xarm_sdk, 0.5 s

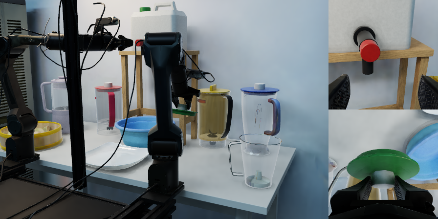R 333 -197 201, 53 10 -84, -7 99 8, 40. L 264 18 436, 97 -24 1, -24 -97 0, 59. Camera -817 -725 421, 87 46 -18, 47 -88 -1
right.set_servo_cartesian([333.2, -196.8, 201.0, 174.8, 32.6, -178.6])
right.set_gripper_position(346)
left.set_servo_cartesian([264.1, 17.9, 435.9, -8.9, -89.6, 175.1])
left.set_gripper_position(501)

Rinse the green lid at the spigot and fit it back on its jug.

right.set_servo_cartesian([309.8, -267.8, 203.2, 174.9, 29.3, -188.4])
right.set_gripper_position(0)
left.set_servo_cartesian([264.2, 17.8, 435.8, -0.8, -89.7, 166.9])
left.set_gripper_position(509)
